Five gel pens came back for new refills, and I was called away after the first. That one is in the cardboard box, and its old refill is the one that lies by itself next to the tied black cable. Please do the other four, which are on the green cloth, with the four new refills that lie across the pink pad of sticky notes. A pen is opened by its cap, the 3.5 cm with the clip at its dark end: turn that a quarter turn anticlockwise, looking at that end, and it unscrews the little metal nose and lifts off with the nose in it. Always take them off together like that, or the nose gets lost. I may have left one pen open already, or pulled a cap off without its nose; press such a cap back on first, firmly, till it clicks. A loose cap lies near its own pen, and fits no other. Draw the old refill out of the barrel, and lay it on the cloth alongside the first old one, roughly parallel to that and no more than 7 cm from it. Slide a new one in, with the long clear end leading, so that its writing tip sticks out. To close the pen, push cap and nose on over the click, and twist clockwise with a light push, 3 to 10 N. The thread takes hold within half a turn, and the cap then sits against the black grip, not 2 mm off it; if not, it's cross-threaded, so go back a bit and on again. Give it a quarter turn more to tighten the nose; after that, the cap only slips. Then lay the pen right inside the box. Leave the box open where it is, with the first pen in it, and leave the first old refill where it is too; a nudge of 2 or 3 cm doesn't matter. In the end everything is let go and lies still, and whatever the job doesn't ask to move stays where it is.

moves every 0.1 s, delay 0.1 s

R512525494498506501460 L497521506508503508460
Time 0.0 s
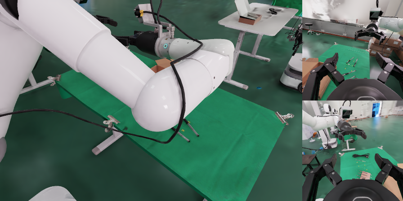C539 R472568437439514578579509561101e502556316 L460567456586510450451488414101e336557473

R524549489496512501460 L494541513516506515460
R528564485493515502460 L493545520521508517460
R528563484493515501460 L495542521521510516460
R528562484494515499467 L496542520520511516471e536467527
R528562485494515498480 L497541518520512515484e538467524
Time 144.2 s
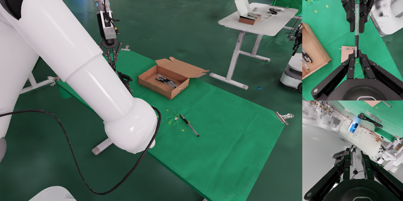C539 R458621452471503596418550473026e489574323 L453620466511594467405500470010e395514487

L498501502
R502500494 L504510503
R503500488 L510520504
R515503472500500494495 L522532507502494499491
R525505460500499488495 L531540510503489497491
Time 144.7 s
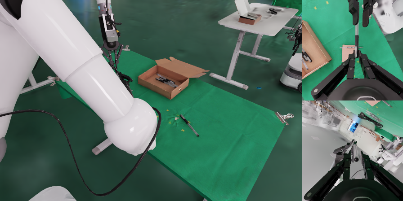C539 R460620447471502596419552474025e490571321 L458627469513594469406501466010e397518486

R539510461500497474500 L539533520505487494491
R545512469500494463500 L544523529507485493491
R551511474500492460500 L549516534508485491491
R552511474499492460500 L550515533508486490491
R551511474499490461500 L549515534507486489491
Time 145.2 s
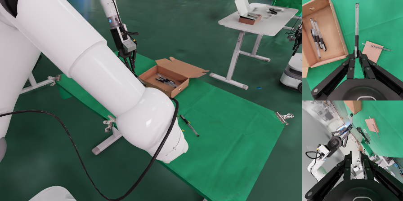C539 R478626433467519593460586468022e498561315 L478638482530594484418516445010e399525485

R550511473498489462500 L549515533507485489491
R550510474498488462500 L544519530506486490491
R549510474497487463500 L541522523506490490491
R550510475496486465500 L529527514504493494491
R550510475495485465500 L519531505502497497491
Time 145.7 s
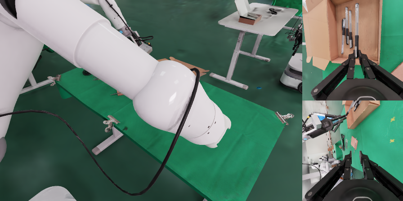C539 R502632420468544584529589464022e506546313 L500647499548588504438537430010e402533482

R549510475495483466500 L513530499
R549509475495482467500 L510529495
R548509476494481468500 L508521494
R547509476493480469500 L506515493
R549509476492479470500 L505507494
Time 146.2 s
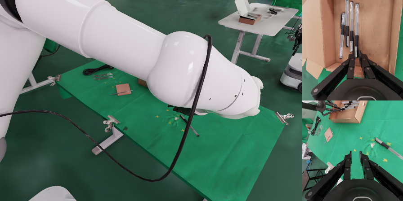C539 R525638407476569569583551478022e511536316 L505659501549587506440539430010e409544474

R549508476491478471500 L503502496
R545510479491476473500 L502499499
R542513482490475474500e506498516
R527524490490474478500
R515533498491472481500
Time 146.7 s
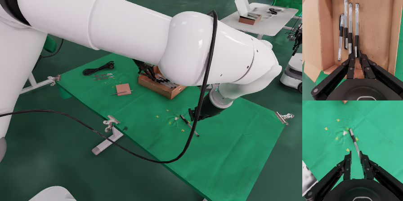C539 R549646395492588546598499520022e515532323 L506660500550587506440539430010e410545473

R504530502493479488500
R500521504496486493500
R499510502498493497500
R499504500
R500502498
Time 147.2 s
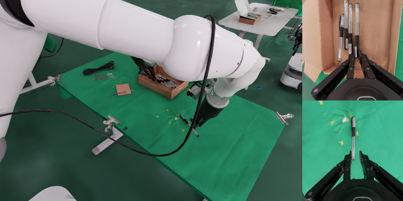C539 R550654396493592538590489542022e516535330 L506660499550587506440539430010e410545473

hold
hold
hold
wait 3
R499506499 L501500502500500500514
R498512499 L502499503500500500513
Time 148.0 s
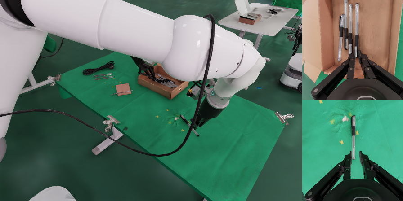C539 R550655395493592538590489542022e516536331 L506660500550587506440539430010e410545473

R499516500 L502499502500500500510
R500516502
R500514502 L496483499499500501507
R500511502 L492466499499500501507
R500505502501500500479 L490452505501501500505
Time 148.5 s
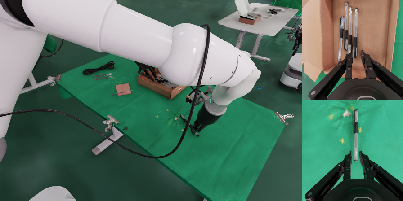C539 R549662395493592537590490542022e516540333 L506656497549587504441537428025e408543475

R500501502501500500479 L486451509
R501500501500501500488 L476450502499501503500
R501500500500501500493 L468450495496501505500
R490484509500497501493 L464451488494500506500
R479468517499494503493 L462452484494500506500
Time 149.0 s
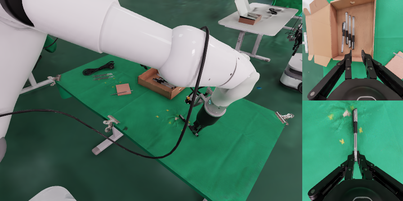C539 R548662395492592538590491542008e516540334 L495634494544590499438530428028e398526485

R468467528499491503493 L462466474493500507500e481478508
R461477533499491502493 L462479465492500507500e484488506
R453485536499490502493 L467505456492501507500
R452488538499489501493 L474521452492501507500
R451489540499489501493 L477529449492501506500
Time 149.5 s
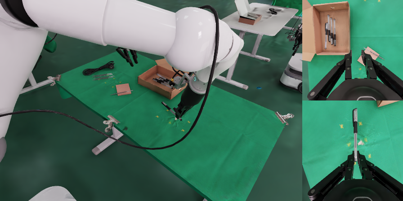C539 R528651410482593533584497554008e518533337 L477625477533593487435513425028e391518488

R450489540500489500493 L478531447492501506500
R450489540501489499493 L483524461494501505500
R451489540501489499493 L489516475497501503500
R452489540502489498493 L495507487
R452489539503490497493e497504530 L497503495
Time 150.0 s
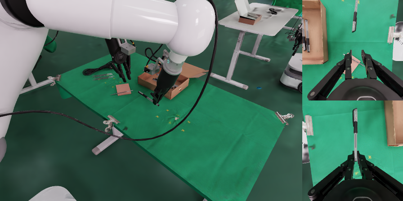C539 R503646429476593529573497568008e519532349 L470635458526594478434500425028e392523488

R464492528502492497493e496506523
R475495519502494498493
R489499508
R496499503
hold
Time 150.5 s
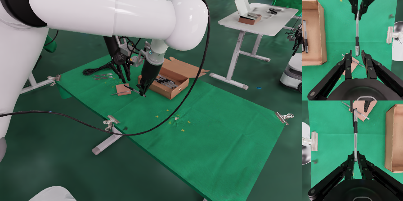C539 R490643440476593530566493575008e518533358 L469636458526594478434500425028e392524488

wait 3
L499506499
L497511498
L496515498
L497517499
L499514499
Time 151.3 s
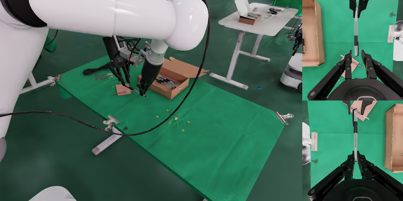C539 R490643440477593530566493575008e518533358 L468640457526594478434500425028e392526488

L499511500
L500506500499500500472
L500502500499500500472
L501500499499499500483
L501499498500500500487
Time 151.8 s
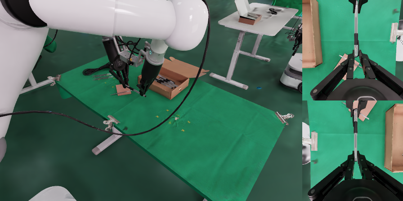C539 R490643440477593530566493575008e518533358 L468644457526594477434500425014e392529487

L501499498500500500487
L501499499500500500487
R500500500500500500540
R500500501500500500540
R500500501500500500540
